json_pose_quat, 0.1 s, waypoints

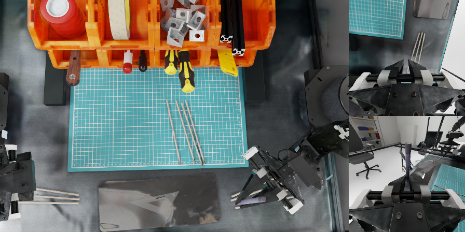R -224 -171 110, -59 79 -18, 80 60 0, 7. L -169 302 45, 3 -33 -94, -99 -12 1, 11. Camera -167 8 791, 19 -5 -98, -3 -100 5
{"right": {"position": [-0.224, -0.171, 0.110], "rotation": [0.574, -0.344, -0.686, -0.287], "gripper": 0.007}, "left": {"position": [-0.169, 0.302, 0.045], "rotation": [0.115, 0.738, -0.654, 0.121], "gripper": 0.011}}

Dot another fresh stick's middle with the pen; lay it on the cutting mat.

{"right": {"rotation": [0.573, -0.346, -0.685, -0.288], "gripper": 0.000}, "left": {"position": [-0.174, 0.337, 0.045], "rotation": [0.122, 0.698, -0.696, 0.118], "gripper": 0.010}}
